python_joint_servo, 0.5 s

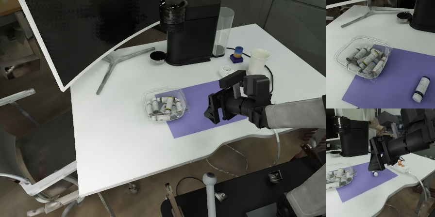R joints -5 89 38 20 -23 -10, 395 23 126, 82 32 -48, 34 -94 -5, 73. Camera -59 345 719, 65 -19 -74, -29 -96 -1
arm.servo_j([-0.093, 1.553, 0.655, 0.347, -0.406, -0.179])
arm.gripper.move(0.073)

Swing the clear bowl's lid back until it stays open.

arm.servo_j([-0.072, 1.876, 0.639, 0.791, -0.510, -0.207])
